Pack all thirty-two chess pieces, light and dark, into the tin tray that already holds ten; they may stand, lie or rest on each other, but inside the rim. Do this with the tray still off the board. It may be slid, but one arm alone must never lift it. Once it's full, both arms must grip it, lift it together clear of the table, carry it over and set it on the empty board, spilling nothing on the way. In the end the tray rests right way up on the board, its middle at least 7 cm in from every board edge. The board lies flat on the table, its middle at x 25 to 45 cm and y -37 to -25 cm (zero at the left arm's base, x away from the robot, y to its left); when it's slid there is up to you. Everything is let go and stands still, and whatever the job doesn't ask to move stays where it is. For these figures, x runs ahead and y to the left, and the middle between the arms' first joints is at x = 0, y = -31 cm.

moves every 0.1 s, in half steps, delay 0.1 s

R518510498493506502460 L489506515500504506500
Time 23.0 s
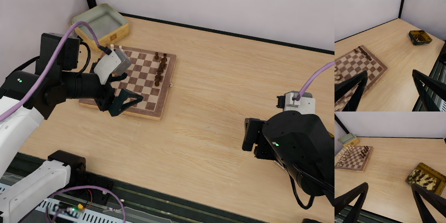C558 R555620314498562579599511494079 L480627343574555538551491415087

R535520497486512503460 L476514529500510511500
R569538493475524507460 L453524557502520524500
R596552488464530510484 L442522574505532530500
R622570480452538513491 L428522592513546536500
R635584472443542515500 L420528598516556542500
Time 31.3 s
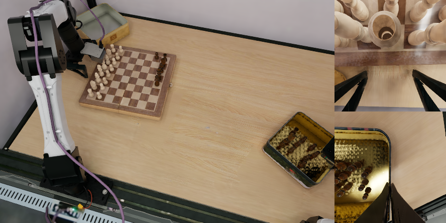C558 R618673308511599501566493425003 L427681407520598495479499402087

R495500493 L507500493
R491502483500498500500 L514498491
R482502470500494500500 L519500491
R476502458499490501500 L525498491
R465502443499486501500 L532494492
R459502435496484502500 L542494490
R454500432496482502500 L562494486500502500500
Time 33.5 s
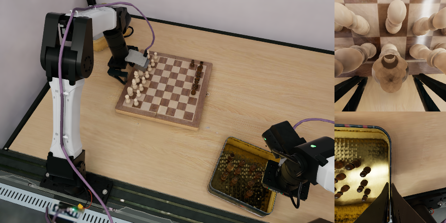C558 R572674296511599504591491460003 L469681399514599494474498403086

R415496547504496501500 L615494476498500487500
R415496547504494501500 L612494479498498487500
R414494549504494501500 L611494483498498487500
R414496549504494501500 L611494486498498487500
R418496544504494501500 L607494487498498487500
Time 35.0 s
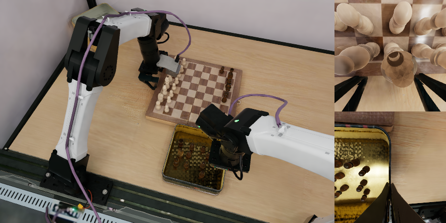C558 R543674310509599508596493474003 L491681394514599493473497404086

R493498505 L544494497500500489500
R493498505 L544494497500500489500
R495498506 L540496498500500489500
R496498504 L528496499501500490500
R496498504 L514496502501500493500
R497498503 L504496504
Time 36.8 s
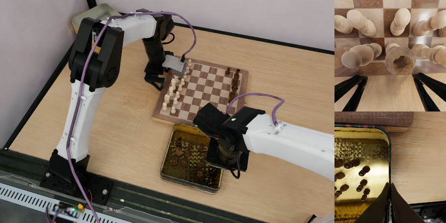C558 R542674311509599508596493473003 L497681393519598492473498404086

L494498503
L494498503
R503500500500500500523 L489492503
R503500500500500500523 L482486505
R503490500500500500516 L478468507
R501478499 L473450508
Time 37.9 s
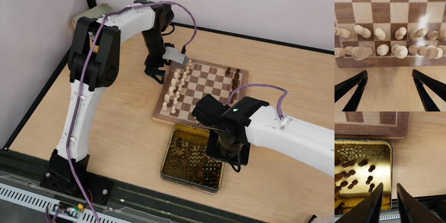C558 R540664313509599509596493473026 L498671395522597493473499404086

R514448485 L470394462499500507500
R514470485 L474410440502480504500
R512482487 L480422427503460503500
R508488488 L484446417504436498460
R505488494 L493462422507422495460
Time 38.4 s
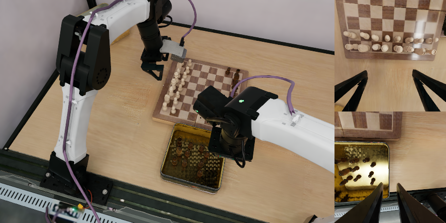C558 R542659311511599507596491473026 L496658381523597493489496401060

R504488496 L499478436511412494460
R503488497 L501486446511406494480
R503488497 L502488453514402494486
R503488497 L500488456515400495500
R503488497 L494492465515402495500
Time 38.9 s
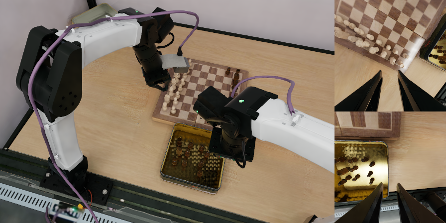C558 R542659311512599507596491473026 L498658365527596504532495406028

R503488497 L492494473515406498500
R503488497 L490502490515418498500
R503490497 L489508500514426499500
R501494496 L485510513516442501500
R500502497 L484504523514454502500
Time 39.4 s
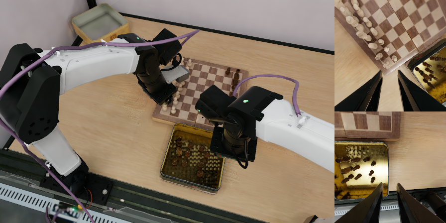C558 R542657311510599509596493473026 L500661355524596515568494427028

R500506497 L484496529516468504500
R500506497 L483490530516478504500
R500506497 L481490526516486506500
R500506497 L480492522516490506500
R500506497 L478492521514492508500
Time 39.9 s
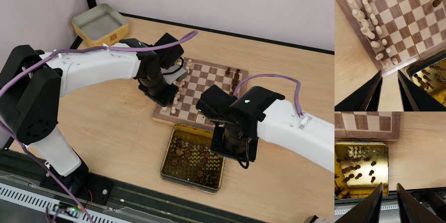C558 R542657311510599509596493473026 L501662357524595518575493434028

R500506497 L478492518514492508500
R500506497 L479490519514494508500
R500506497 L479490519514494508500
R500506497 L479490519514494508500
R500506497 L479490519514494508500
R500506497 L479490519514494508500
R500506497 L478490518514494508500
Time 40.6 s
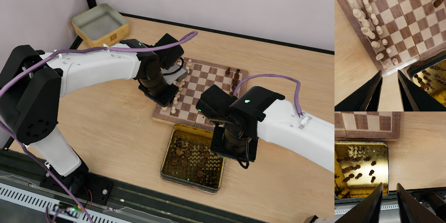C558 R542657311509599509596493473026 L501662357524595519575494435028

R500506497 L478490518514494508500
R499504499 L481490518513494507500
L482492516510494507500
L484492515510496507500
L484492515510496507500
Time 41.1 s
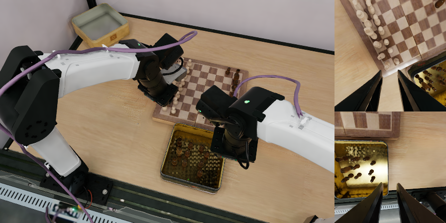C558 R542657311509599508596493473026 L500662357523595520576495435028

L484492515510496507500
L484494515510496507500
L484494515510496507500
L485494513509496505500
L488494510507496504500
L488494510507496504500
L488494510507496504500
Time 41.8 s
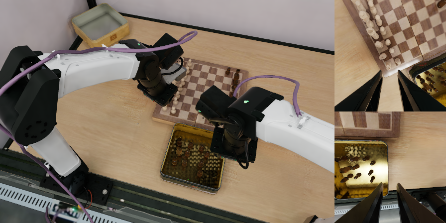C558 R542657311510599508596493473026 L499661358522595522576497435028

L488494510507496504500
L489494509506496503500
L489494509506496503500
L490496507506498503500
L490498507
L492498506
L493498507
L493498507
L492498509
L493498507
L493498507
L493498507
L493498507
L493498507
L493498507
L493498507
L493498507
L495498506
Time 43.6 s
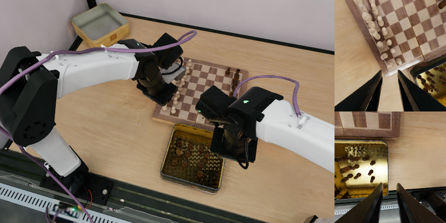C558 R542657311510599508596493473026 L499661358521595523576499436028

L495498506
L496498504
L496498504
L497498503
L496512502
L497526500
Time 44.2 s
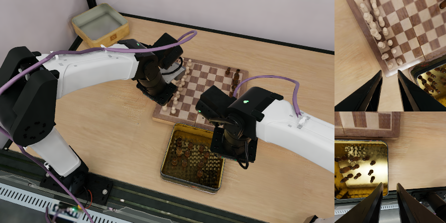C558 R542657311510599508596493473026 L499661358521595524577499436028

L497538500
L500542503
L505538510
L508538512
L508534512
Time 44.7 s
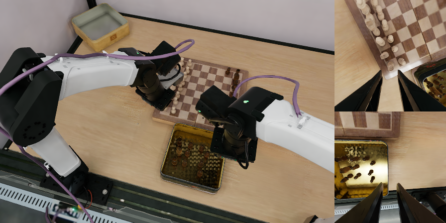C558 R542657311510599508596493473026 L498667358522594525577499436028

L505534510
L502528507
L500520506
L499518504
L499518501
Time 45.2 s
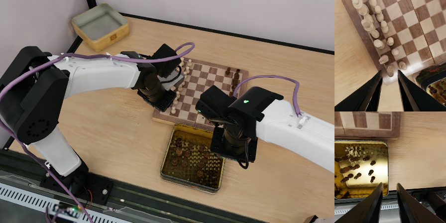C558 R542657311510599508596493473026 L499669359523594526577499436028

L497518500
L497518500497500506500
L497518500497500506500
L497518500497500506500
L497518500496500504500
L497518500496500504500
L497516500
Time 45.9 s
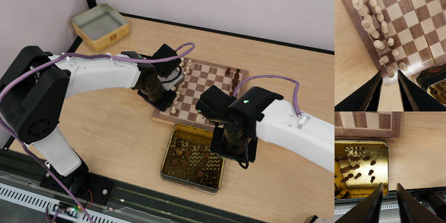C558 R542657311510599508596493473026 L499670359522594525577499436028

L497510500
L497508500
L497508500
L497508500
L497508500
L499508499
L500508500
L500508500
L499506501
L500504500
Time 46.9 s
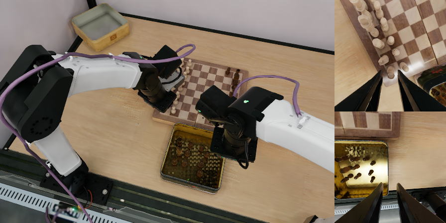C558 R542657311510599508596493473026 L499671359521595525577500436028

hold
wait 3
R505490513503494500516 L499504501499500501472
R508480527506490500516 L499502501499500501472
R518476563511480502510 L499486499500500500485
R530480591516474501500 L500470497500500500489
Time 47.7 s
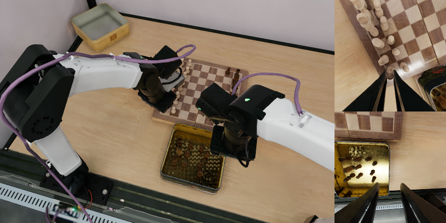C558 R541655314507599510597495476041 L499671359521595524577500436012

R543490624521466501500 L497444494500500500489
R544496644524456501500 L497416492500500500489
R540496660528448502500 L502394474503518500490
R538494668530444503500 L507384454504534498490
R530494659528448505500 L520414426501558501490
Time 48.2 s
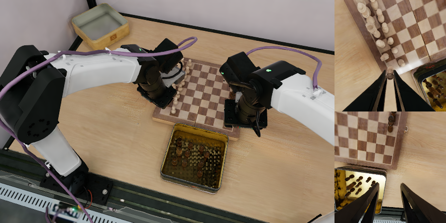C558 R553654342503597524600498496041 L499660356522595524572501431012

R524494648524452506500 L533446405497574506490
R513502621517464505500 L557472403495584506490
R505506600512474505500 L573480409495588506490
R497514568509484505500 L588480423496590502490
R493518543506490505500 L594484429496590502490
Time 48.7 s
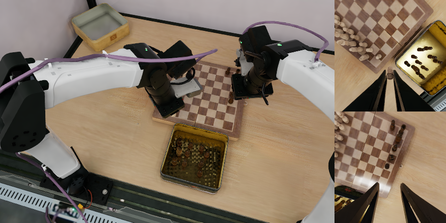C558 R557656361498595531599498512041 L511656341526596511531502405012

R495510523506494505500 L592488430494590503490
R494502516506496505500 L592486430494590503490
R496498513504498504500 L584492433496584502490
R496500510503498506500 L573498436496576502490
R497500509 L549512447494554503490
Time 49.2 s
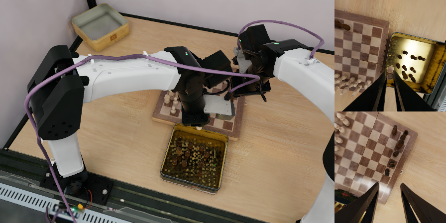C558 R557657363498595531599498514041 L527658332525597498487502401012

R497500509 L535518459494534500490
R497500509 L520516472494518497490
R497500509 L513508483496510496490
R496500507 L511502488496506496490
R496500507 L507502487494506497490
